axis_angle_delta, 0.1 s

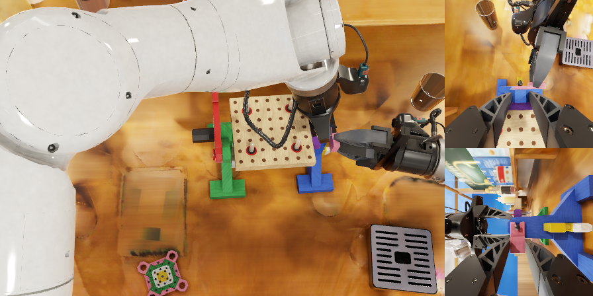R 392 -184 127, 24 97 1, 0 1 -100, 25. L 428 -152 144, 1 -33 -94, -100 -3 0, 38. Camera 94 39 784, 42 -1 -91, -4 -100 0

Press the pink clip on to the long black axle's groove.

right position: 0.2 0.0 0.0; rotation: 0.25 0.97 0.06 0.1; gripper: 0.0
left position: 0.0 0.0 0.0; rotation: 0.97 0.23 0.08 0.1; gripper: 0.0
